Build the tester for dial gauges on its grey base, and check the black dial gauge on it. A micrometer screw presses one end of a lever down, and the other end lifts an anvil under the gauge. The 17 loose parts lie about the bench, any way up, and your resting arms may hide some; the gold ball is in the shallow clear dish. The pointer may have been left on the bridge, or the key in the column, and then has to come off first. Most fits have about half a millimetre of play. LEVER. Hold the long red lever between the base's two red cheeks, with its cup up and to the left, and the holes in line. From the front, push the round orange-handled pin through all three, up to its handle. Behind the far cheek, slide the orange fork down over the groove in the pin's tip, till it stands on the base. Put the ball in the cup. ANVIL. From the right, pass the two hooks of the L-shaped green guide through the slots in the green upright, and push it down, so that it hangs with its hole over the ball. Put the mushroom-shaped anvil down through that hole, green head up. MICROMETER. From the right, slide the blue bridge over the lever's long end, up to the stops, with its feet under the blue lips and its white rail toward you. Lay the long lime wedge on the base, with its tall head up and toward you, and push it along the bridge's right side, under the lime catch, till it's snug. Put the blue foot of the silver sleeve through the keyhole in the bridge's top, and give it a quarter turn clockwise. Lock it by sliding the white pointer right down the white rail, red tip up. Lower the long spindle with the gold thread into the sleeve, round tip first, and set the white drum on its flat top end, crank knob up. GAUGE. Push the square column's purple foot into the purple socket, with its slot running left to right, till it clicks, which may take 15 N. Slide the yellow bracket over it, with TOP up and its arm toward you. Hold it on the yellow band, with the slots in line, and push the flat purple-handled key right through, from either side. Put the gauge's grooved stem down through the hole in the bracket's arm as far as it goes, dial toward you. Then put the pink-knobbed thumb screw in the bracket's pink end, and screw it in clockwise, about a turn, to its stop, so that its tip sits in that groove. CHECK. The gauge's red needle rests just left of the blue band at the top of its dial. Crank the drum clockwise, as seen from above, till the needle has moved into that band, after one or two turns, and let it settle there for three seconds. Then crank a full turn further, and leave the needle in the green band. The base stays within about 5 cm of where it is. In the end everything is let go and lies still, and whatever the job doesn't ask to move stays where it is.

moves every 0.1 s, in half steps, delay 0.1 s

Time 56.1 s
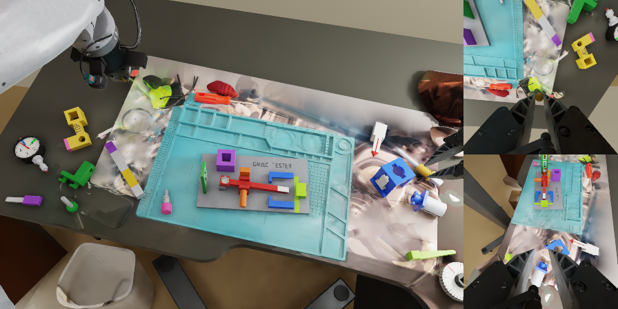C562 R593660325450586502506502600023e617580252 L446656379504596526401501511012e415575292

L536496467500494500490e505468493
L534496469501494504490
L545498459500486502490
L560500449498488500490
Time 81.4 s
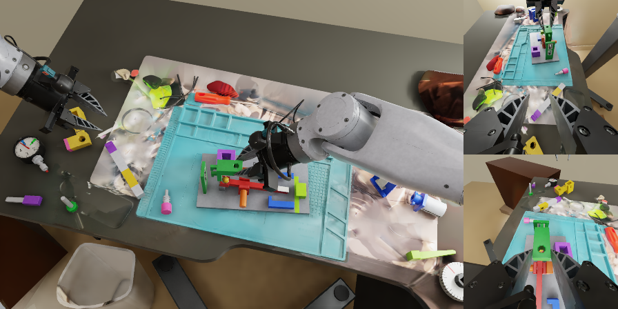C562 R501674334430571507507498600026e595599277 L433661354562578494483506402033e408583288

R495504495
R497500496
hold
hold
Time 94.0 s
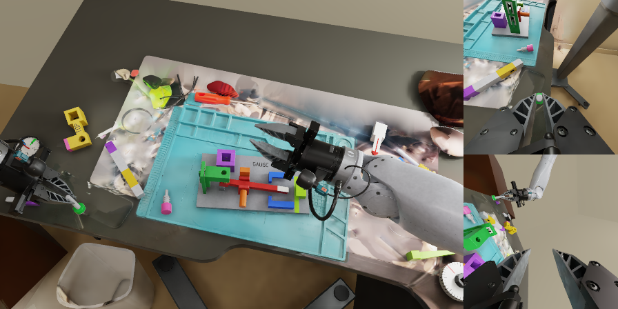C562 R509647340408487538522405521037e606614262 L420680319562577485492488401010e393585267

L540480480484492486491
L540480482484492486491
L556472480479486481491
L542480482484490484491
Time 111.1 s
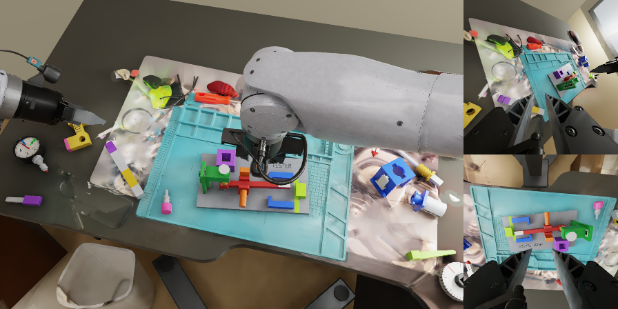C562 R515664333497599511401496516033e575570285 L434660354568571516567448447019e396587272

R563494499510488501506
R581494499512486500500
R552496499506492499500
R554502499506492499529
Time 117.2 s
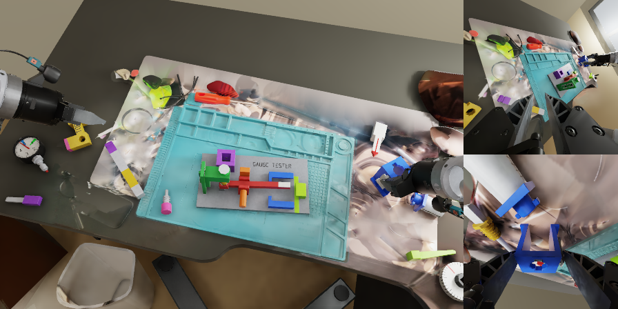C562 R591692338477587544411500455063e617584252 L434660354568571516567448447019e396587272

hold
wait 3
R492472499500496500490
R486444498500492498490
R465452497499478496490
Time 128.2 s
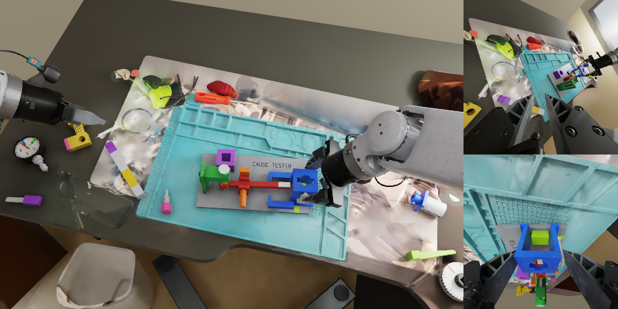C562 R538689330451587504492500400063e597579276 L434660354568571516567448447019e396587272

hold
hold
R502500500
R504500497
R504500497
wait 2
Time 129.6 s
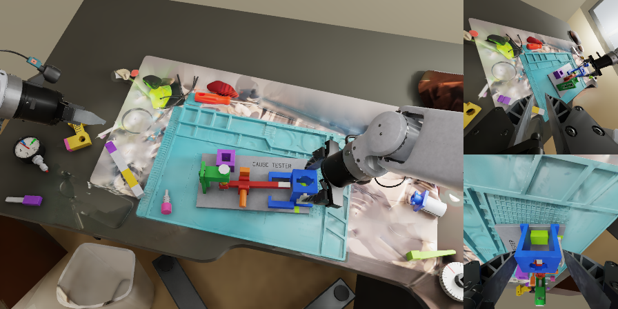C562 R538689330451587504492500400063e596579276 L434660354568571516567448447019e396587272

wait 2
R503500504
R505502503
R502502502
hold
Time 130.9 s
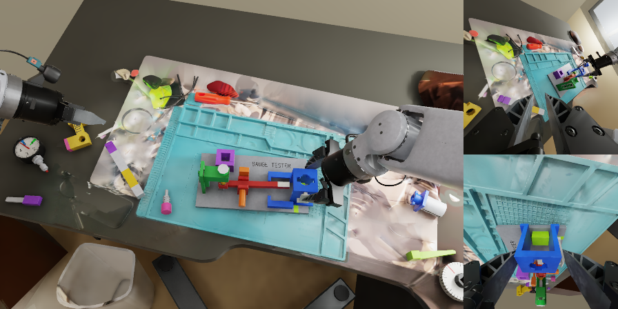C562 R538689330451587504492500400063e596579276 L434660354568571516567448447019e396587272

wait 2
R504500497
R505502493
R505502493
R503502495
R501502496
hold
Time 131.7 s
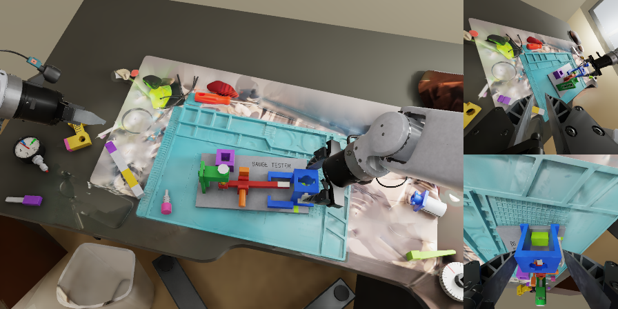C562 R539689330451587504492500400063e597579276 L434660354568571516567448447019e396587272

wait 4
R498500498
R492500499
R488500500
R486500500
R500500500
R500500500
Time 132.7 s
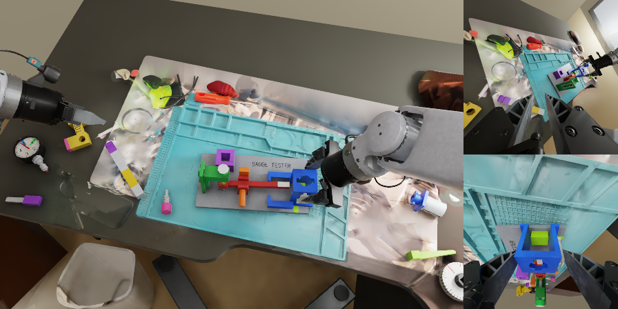C562 R538689330451587504492500400063e596579276 L434660354568571516567448447019e396587272

hold
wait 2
R502498502
R505498503
R505498503
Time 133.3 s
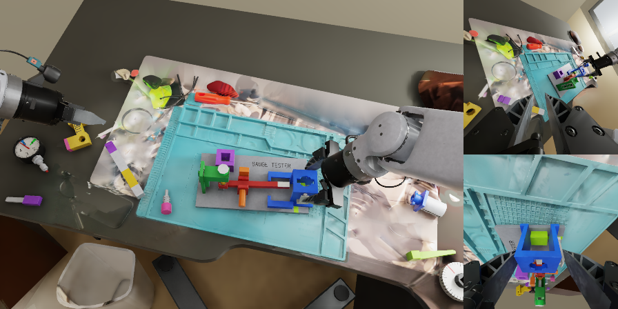C562 R538689329451587503493500400063e596579276 L434660354568571516567448447019e396587272

R503498504
R501498504
R501498504
R501498504
R496498503
R492498503
R488498502
R486498502
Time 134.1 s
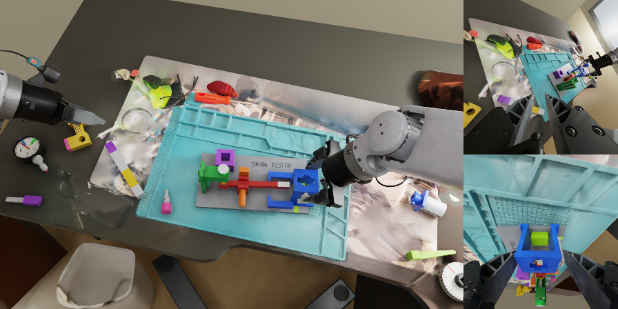C562 R538688330451587504492500400063e596579276 L434660354568571516567448447019e396587272

R484498500
R482498500
R500500500
R500500500500500500490
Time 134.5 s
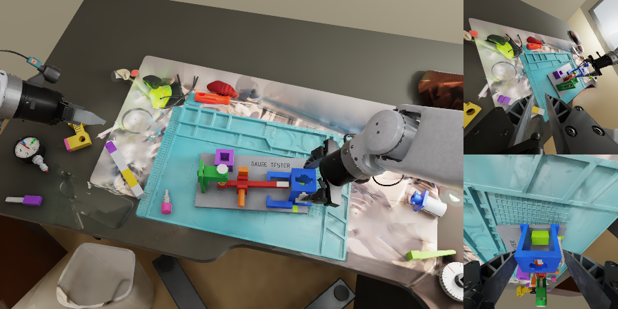C562 R537688330451587504492500400063e595579277 L434660354568571516567448447019e396587272

hold
hold
hold
hold
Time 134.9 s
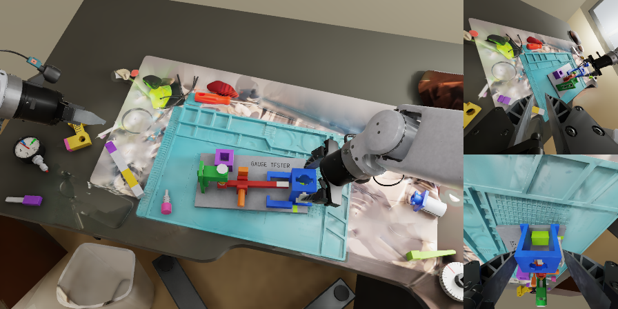C562 R538688330452587504492500400063e595579277 L434660354568571516567448447019e396587272

R500500498
R500500498500498502490
hold
hold
hold
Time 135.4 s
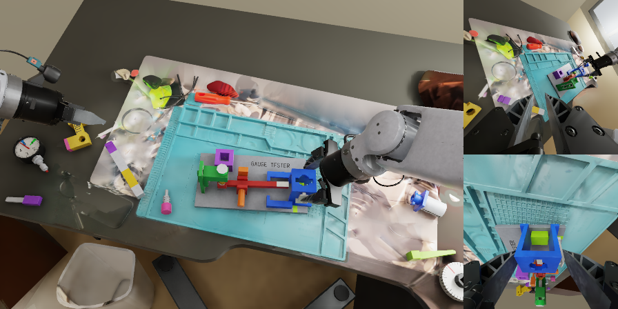C562 R538688330451587504492500400063e595579277 L434660354568571516567448447019e396587272

hold
R498500498
R492500499
R492500499
R488500500
R486500498
R486500498
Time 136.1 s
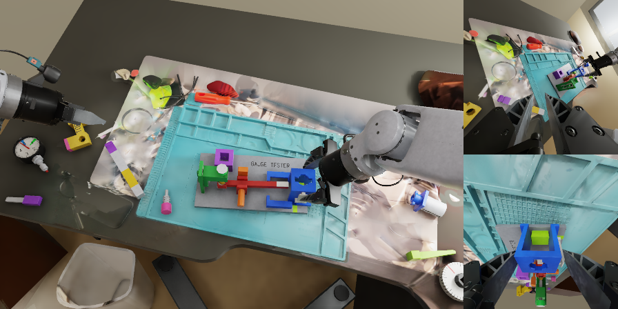C562 R537688330451587504492500400063e595579277 L434660354568571516567448447019e396587272

R500500500
R500500500
hold
hold
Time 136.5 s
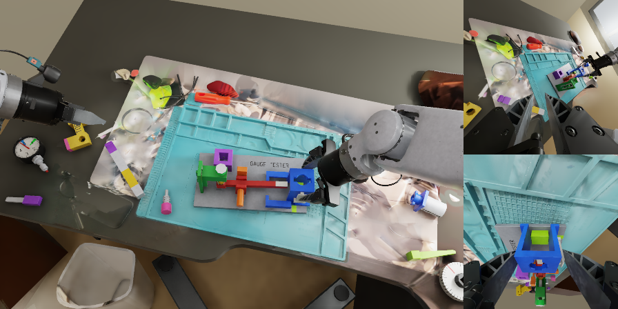C562 R537689330451587504492500400063e595579277 L434660354568571516567448447019e396587272

hold
R496500501
R492500501
R488500500
R486496498502502500490
R483490496
R485482494
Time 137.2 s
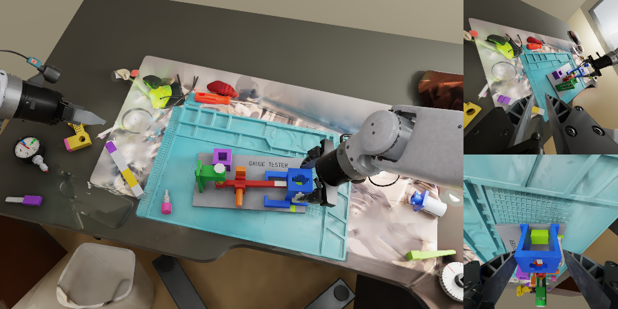C562 R535688330452587505491500400063e595578277 L434660354568571516567448447019e396587272

R485484496
R482490502502500500490
R485492508
R487490506
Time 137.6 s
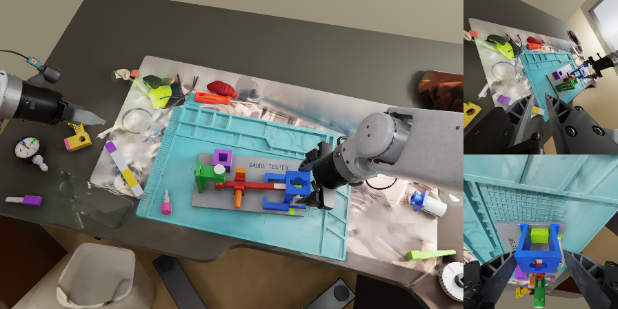C562 R534688329453588504491500400063e594577277 L434660354568571516567448447019e396587272

R491490505
R491490505
R491490505
R491490505
R491490505
R493492505
R495494505
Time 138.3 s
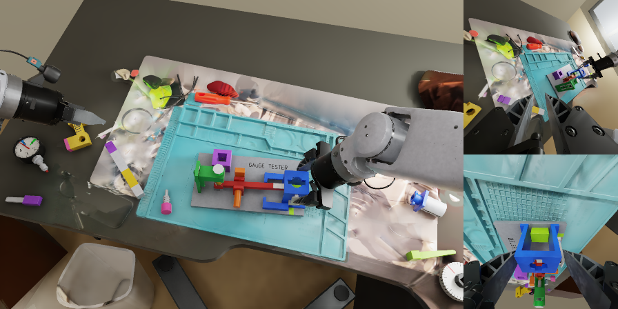C562 R533688329453588504491500400063e594577278 L434660354568571516567448447019e396587272

R497496505
R498496502
R498498502
hold
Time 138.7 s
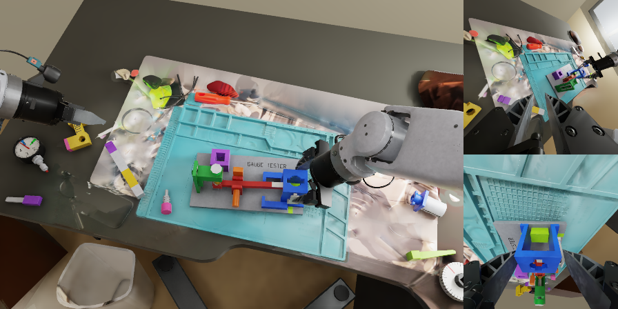C562 R533687329452588505491501400063e594577278 L434660354568571516567448447019e396587272

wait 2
R500502502
R500506500498500502490
R500508500
R500508498
R500506498
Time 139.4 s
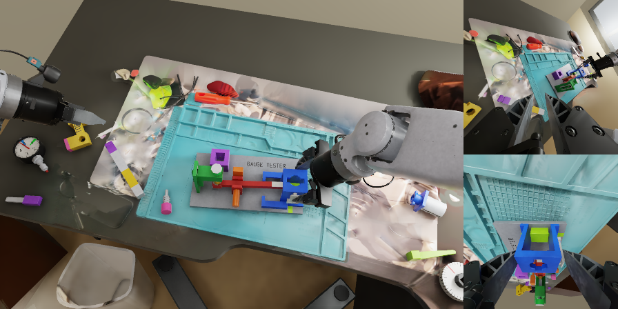C562 R533688330452587504491500400063e594578278 L434660354568571516567448447019e396587272

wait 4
R500504498
R500506498
R502506498
R502504498
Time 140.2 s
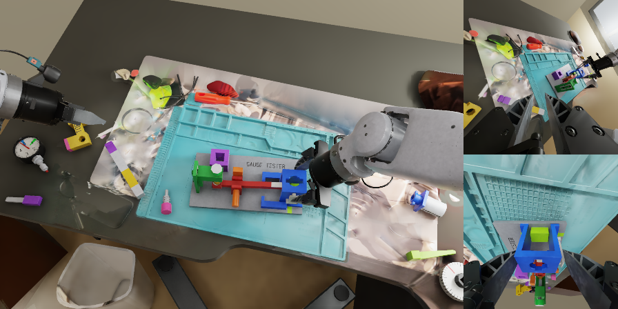C562 R532688330451587504491500400063e593578278 L434660354568571516567448447019e396587272

R504504497
R504504497
R504504497
R504504497
R504504497
R504504497
R504504497
R504504499
R504504499
R504504499
R504502499
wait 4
R500502498
hold
R496502499
R492502499
R488502500
R500500500
R500500500
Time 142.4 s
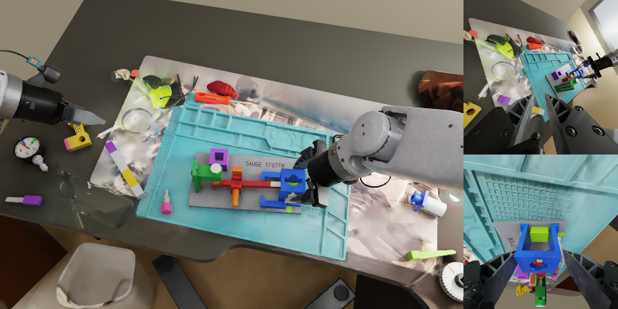C562 R532688330451587504491500400063e593578279 L434660354568571516567448447019e396587272

hold
hold
hold
R498500500500500500514
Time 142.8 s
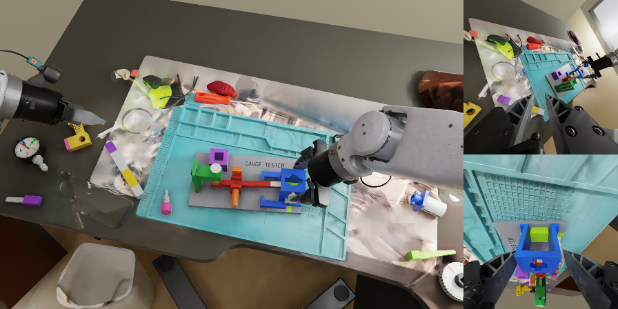C562 R532688330451587504491500400063e593578279 L434660354568571516567448447019e396587272

R498500500500500500512
R498500498500500500510
hold
hold
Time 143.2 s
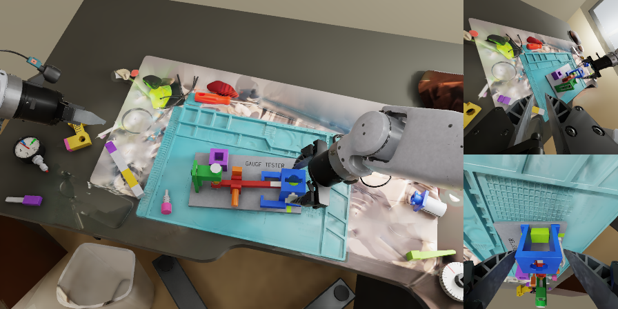C562 R532689330452587504491500400073e593578279 L434660354568571516567448447019e396587272

hold
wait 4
R516504500
R532510500
R542514500
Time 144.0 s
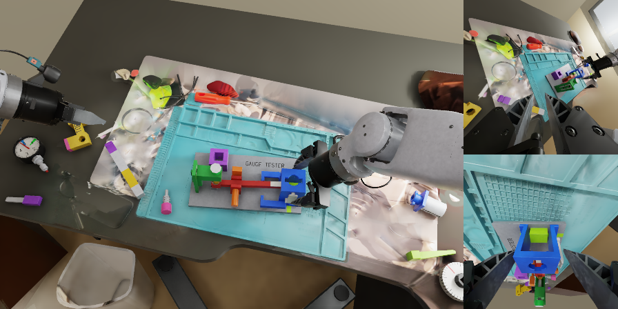C562 R534689330451587504492500400073e594579278 L434660354568571516567448447019e396587272

R536514499
R528512498
R518508498
R516506500500502500490
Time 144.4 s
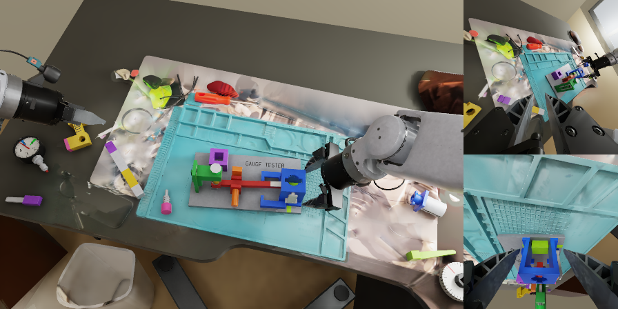C562 R539691330451587504491500400073e595579277 L434660354568571516567448447019e396587272

R514508500500500500490
R514508500498500498494
R510508501498500498492
R508508501500502500492
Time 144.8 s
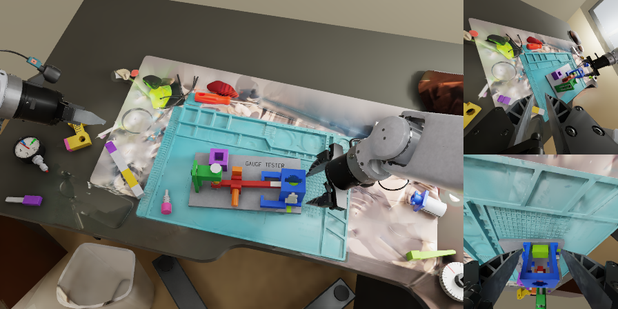C562 R541692330452588504491500400061e596580277 L434660354568571516567448447019e396587272

R506508499500500500495
R504508499500500500487
R502508502500500500488
R500508502500500500493
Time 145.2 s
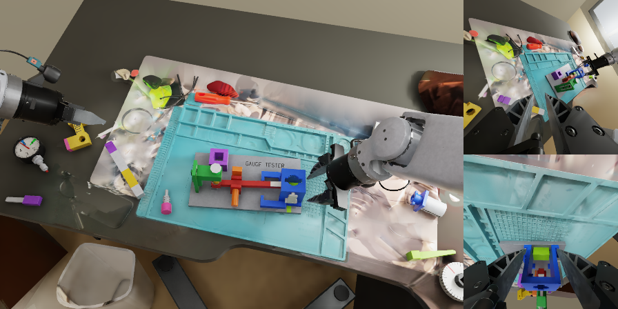C562 R542693330451587505491500400046e596580277 L434660354568571516567448447019e396587272

R500508502
R500506502
hold
hold
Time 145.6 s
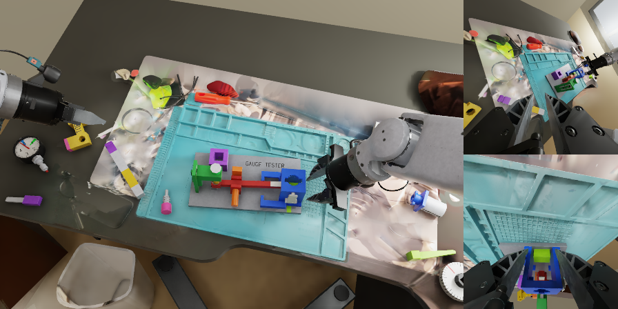C562 R542694330452587505491500400045e595581277 L434660354568571516567448447019e396587272

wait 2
R496500501
R492500499
R488500500
R488500500
R488500500
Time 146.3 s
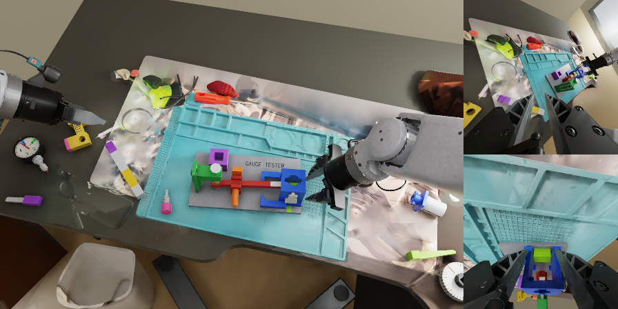C562 R541694331452587505491500400045e594581278 L434660354568571516567448447019e396587272

R488500500
R486500500
R488500500
R488500498
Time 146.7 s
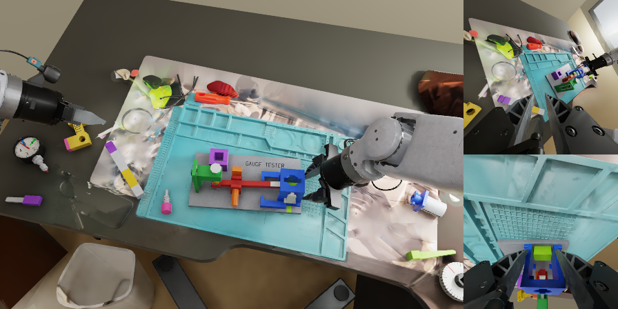C562 R539694331452588505491500400045e594581279 L434660354568571516567448447019e396587272

R486500500
R486500500
R488500500
R492500499
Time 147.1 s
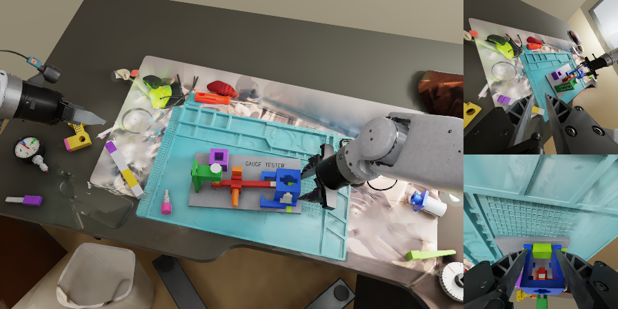C562 R537694331452587505491500400045e593581279 L434660354568571516567448447019e396587272

R496500499
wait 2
R494500499
R488500500
R488500500
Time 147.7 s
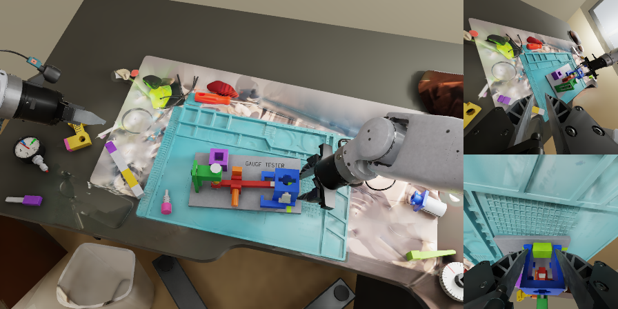C562 R536694331452587505491500400045e592582279 L434660354568571516567448447019e396587272

R488500500
R488500500
R490498499
R490500499
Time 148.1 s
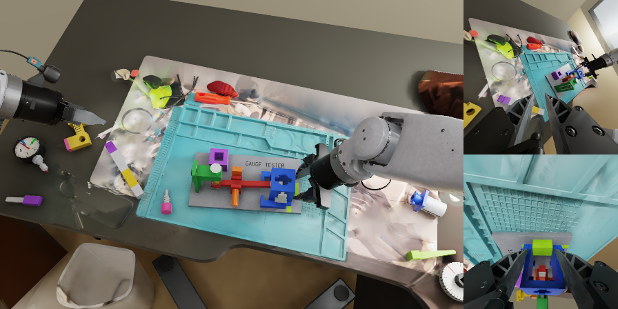C562 R534694331452587505491500400045e591582280 L434660354568571516567448447019e396587272

R488500500
R488500500
R488498500
R488500500
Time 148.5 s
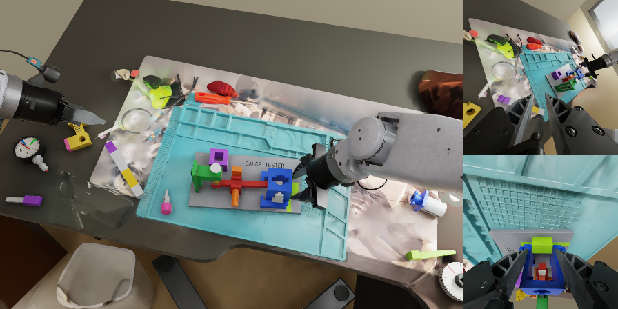C562 R532694331452588505491500400045e590582281 L434660354568571516567448447019e396587272

R488500500
R494500501
R496498501
R496498499
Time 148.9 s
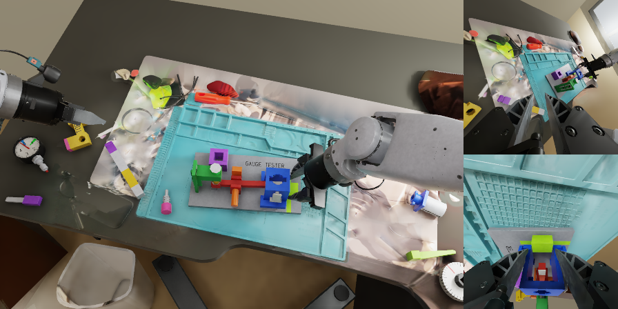C562 R531694331452587505491500400045e590581281 L434660354568571516567448447019e396587272

R496498499
R496498499
R496498501
R496498501
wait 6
R510480499
R522462499
R545452492502510500500
R566454483502520500500
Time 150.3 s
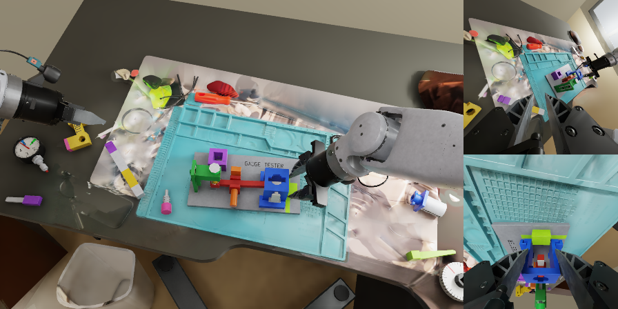C562 R533688330451587505490500401045e594578277 L434660354568571516567448447019e396587272

R571476470504530501500
R568494464506538503500
R566508453503538506500
R566508455503538506500
